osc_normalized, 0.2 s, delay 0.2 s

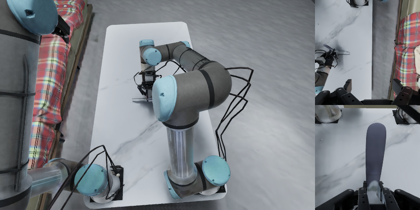R 434 1 104, -50 1 -86, 0 100 0, 26. L 378 306 568, 29 0 -96, 0 100 0, 88. Camera -138 -11 961, 52 -3 -85, -7 -100 -1

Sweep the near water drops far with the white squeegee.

[0.049, 0.000, -0.002, 0.000, 0.000, 0.000, 0.99, 0.000, 0.000, 0.000, 0.000, 0.000, 0.000, -1.00]
